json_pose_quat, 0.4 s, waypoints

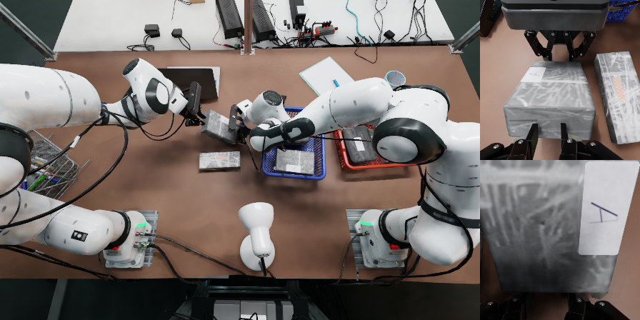R 423 62 13, 3 38 -93, 99 -10 -1, 43. L 446 214 142, -1 -44 -90, -100 5 -2, 30. Camera -11 34 933, 32 2 -95, 0 -100 -2
{"right": {"position": [0.423, 0.062, 0.013], "rotation": [0.133, -0.730, -0.656, -0.140], "gripper": 0.043}, "left": {"position": [0.446, 0.214, 0.142], "rotation": [0.158, 0.668, -0.709, 0.163], "gripper": 0.030}}

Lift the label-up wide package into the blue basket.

{"right": {"position": [0.421, 0.062, 0.013], "gripper": 0.050}, "left": {"position": [0.444, 0.206, 0.150], "rotation": [0.166, 0.663, -0.715, 0.150]}}
